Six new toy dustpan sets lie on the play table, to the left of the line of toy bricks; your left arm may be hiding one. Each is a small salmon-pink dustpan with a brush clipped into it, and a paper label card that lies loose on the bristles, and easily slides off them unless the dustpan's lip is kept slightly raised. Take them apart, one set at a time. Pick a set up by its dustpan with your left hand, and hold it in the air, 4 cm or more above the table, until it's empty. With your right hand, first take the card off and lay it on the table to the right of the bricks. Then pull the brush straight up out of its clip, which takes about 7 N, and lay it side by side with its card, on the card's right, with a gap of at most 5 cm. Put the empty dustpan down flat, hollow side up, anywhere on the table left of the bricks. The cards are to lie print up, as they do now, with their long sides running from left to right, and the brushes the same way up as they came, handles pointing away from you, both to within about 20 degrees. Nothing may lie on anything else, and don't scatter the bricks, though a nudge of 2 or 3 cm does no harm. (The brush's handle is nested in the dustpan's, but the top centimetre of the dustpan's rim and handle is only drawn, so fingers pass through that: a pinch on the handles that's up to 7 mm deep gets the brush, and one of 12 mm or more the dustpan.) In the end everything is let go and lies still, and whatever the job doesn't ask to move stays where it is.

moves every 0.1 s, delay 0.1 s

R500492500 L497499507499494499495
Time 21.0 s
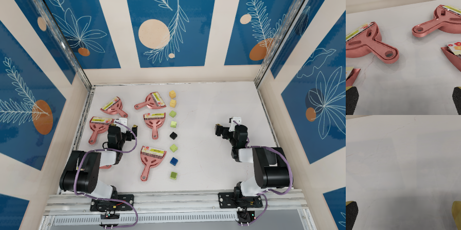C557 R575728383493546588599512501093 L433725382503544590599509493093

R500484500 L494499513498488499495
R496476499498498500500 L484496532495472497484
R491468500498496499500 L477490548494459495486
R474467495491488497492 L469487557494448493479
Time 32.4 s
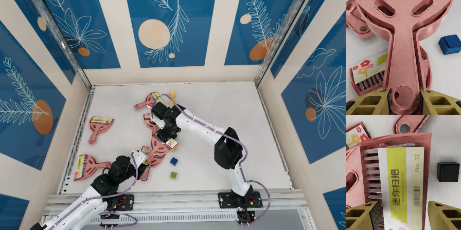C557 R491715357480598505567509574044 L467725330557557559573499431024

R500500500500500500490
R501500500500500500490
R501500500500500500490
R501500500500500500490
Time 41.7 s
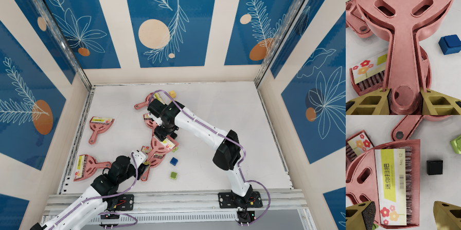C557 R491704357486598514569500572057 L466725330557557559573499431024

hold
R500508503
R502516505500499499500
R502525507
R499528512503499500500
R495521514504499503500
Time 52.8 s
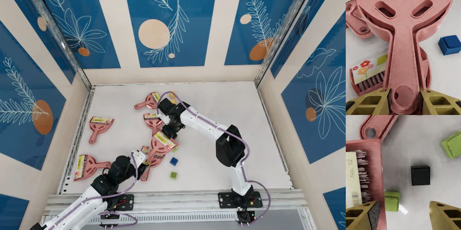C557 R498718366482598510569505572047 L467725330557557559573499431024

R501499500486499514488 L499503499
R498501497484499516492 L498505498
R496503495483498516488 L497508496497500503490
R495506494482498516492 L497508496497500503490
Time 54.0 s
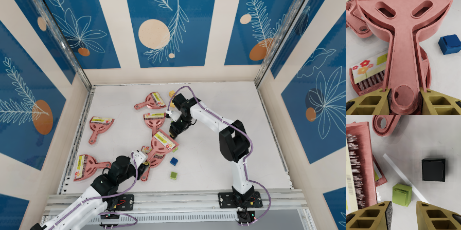C557 R501720365460591486565539566023 L466725330557557559573499431024

R490507502498499503500
R491507502498499503500
R492507502
R493503502
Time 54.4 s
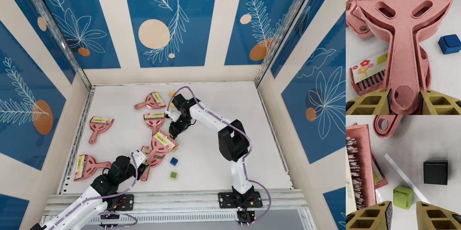C557 R500723365459590483564541565023 L466725330557557559573499431024

R495499502
R496497502
R497497502
R498497501
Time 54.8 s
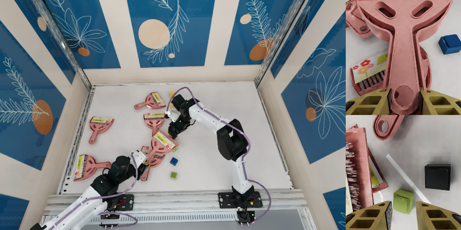C557 R499723365458589483563542565023 L466725330557557559573499431024

hold
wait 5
L500498500498500502490
L499494500496500503490
L499489500495500504490
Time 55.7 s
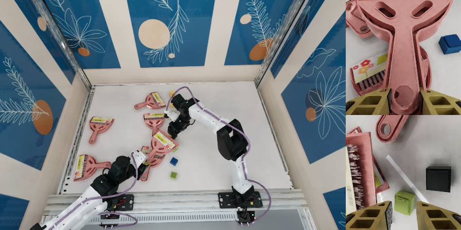C557 R498722365458589484563542566023 L466725330557558559573499431024

L500482501495500505490
L500481501494500505490
L500483500494500506490
L499484499493500507490
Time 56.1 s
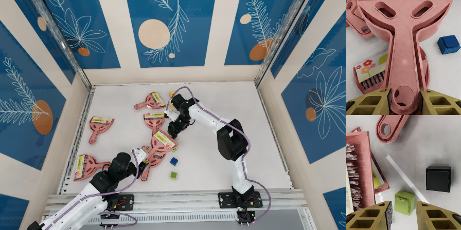C557 R498722365457589484563542566023 L466721330554563556573499431024

L499484500493500507490
L499485500494500506490
L499486500494500506490
L499489500496500504490
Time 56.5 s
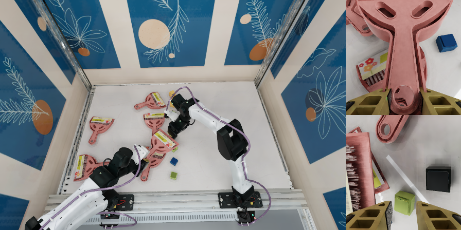C557 R498722365457589484563542566023 L466717330550570552573498431024

L499492500498500503490
L499495500
L500496500
L500493500499500502490
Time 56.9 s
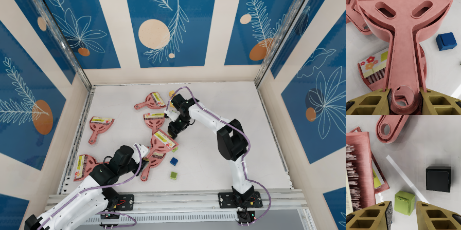C557 R498722365457589484563542566023 L466716330548572550573499432024

L500491501498500502490
L501489502497500503490
L500490501496500503490
L500491501496500504490
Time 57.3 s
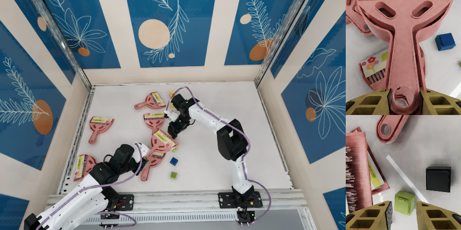C557 R498722365457589484563542566023 L466714330547574549573499431024

L500490501496500504490
L500491501496500504490
L500490500496500504490
L500491500497500503490
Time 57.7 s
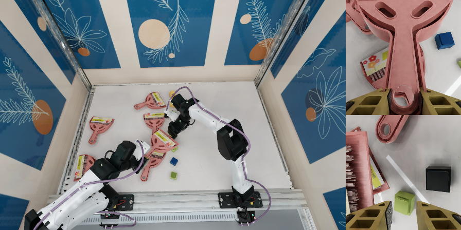C557 R498722365458589484563542566023 L466712330544578545573499432024

L500492500496500504490
L499494499497500503490
L499496499
L499498499
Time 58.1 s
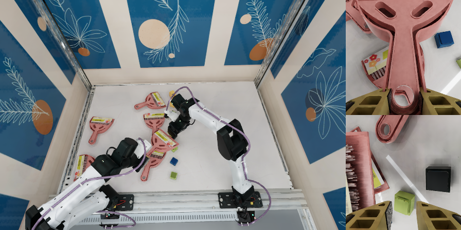C557 R498722365458589484563542566023 L467711330542580543573499432024

L499498499
L499498500
L500498500
hold
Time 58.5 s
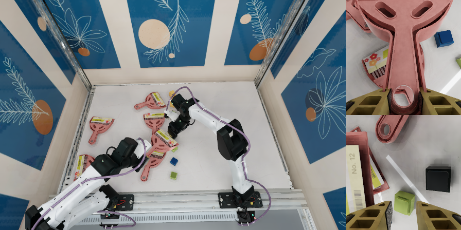C557 R498722365458589484563542566023 L466710330541581542573499432024

hold
hold
hold
hold
